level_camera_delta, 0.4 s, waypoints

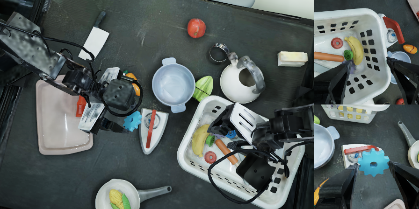R -59 624 66, 60 70 -37, -35 -18 -92, 51. L 152 600 21, -54 84 -12, -75 -40 53, 59. Camera 753, 1 99 16, 100 -1 0

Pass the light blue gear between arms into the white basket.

R536451509480484464496 L463463524497516558501
